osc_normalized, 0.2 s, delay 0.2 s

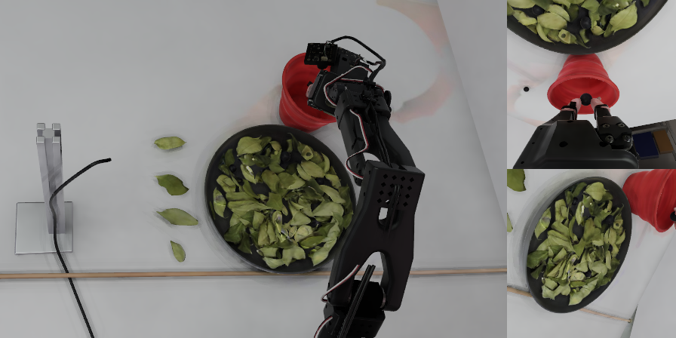R 353 -66 125, 51 -14 -85, 38 92 7, 12. Camera -32 257 753, 38 -30 -87, -12 -95 27

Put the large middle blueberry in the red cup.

[0.009, -0.009, -0.151, -0.006, -0.032, 0.004, 0.82]
